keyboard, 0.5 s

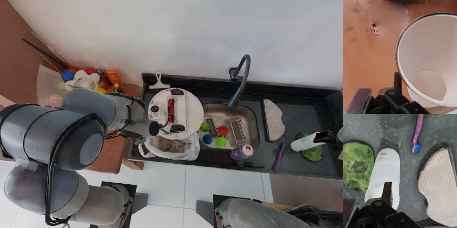R 652 661 179, 7 98 16, -90 0 43, 75. L -294 924 364, -64 71 31, 43 -1 90, 71. Camera 949, 0 90 44, 100 0 0

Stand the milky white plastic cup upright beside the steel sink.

L> r45
